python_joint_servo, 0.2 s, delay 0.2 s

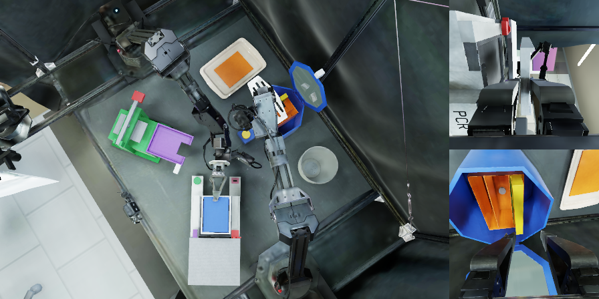R joints -22 31 -29 -16 74 -109, 265 29 168, 34 12 -93, -2 99 12, 35. L joints 10 37 10 -127 59 57, -57 -132 141, -56 -83 0, 1 -1 100, 9. Camera -63 -163 1283, 10 12 -99, 83 -56 1
right.servo_j([-0.377, 0.543, -0.513, -0.285, 1.283, -1.899])
right.gripper.move(0.035)
left.servo_j([0.177, 0.651, 0.179, -2.216, 1.038, 0.992])
left.gripper.move(0.009)

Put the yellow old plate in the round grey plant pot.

right.servo_j([-0.384, 0.539, -0.456, -0.297, 1.236, -1.890])
left.servo_j([0.170, 0.686, 0.162, -2.223, 1.048, 1.006])
left.gripper.move(0.000)
